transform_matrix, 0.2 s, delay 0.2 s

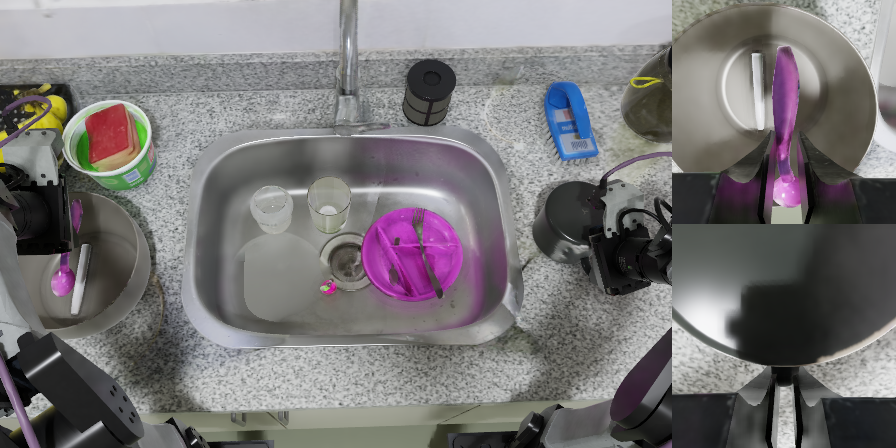R 264 -383 200, 43 13 -89, 29 -96 0, 8. L 304 403 314, 45 -1 -89, -1 -100 1, 16. Camera -4 37 1024, 41 -1 -91, -3 -100 0
right matrix: 0.852 0.293 0.434 0.264 0.261 -0.956 0.132 -0.383 0.454 0.001 -0.891 0.200; gripper: 0.008
left matrix: 0.892 -0.014 0.451 0.304 -0.009 -1.000 -0.013 0.403 0.452 0.008 -0.892 0.314; gripper: 0.016

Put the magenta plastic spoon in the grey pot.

right matrix: 0.853 0.293 0.432 0.264 0.260 -0.956 0.134 -0.383 0.452 -0.001 -0.892 0.199; gripper: 0.000
left matrix: 0.890 -0.014 0.456 0.304 -0.011 -1.000 -0.010 0.403 0.456 0.003 -0.890 0.288; gripper: 0.000
